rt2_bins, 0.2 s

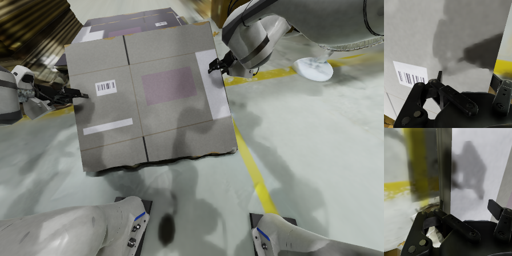R 727 -45 216, 36 52 -77, -42 83 36, 88. L 488 660 206, 57 -19 -80, -17 92 -34, 88. Camera 125 10 605, 49 9 -86, 10 -99 -5

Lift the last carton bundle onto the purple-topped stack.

0 138 141 128 130 127 128 0 137 141 128 128 127 128 1
